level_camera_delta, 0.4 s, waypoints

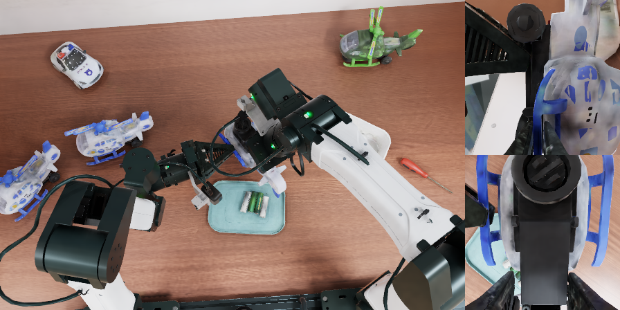R 60 729 259, -24 96 16, 81 11 58, 36. L -11 748 265, 94 1 35, -1 100 -2, 6. Camera 900, 0 95 32, 100 0 0

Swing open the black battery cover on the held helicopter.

R501499500500499501492 L500500500500499501494
